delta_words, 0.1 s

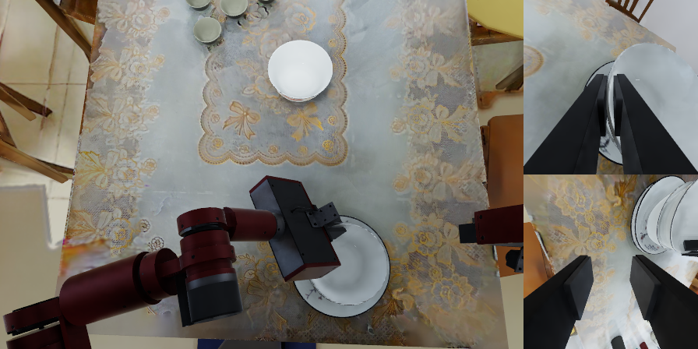R 314 615 58, -34 94 2, -94 -34 3, 36. L 99 668 73, 67 74 5, 36 -26 -90, 5. Camera 787, -3 97 24, 100 3 0

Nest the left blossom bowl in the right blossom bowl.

R left 8 down 2 away 14 tipaway 2 cw 1 tipright 1 open 1 L right 0 tipnear 1 close 5
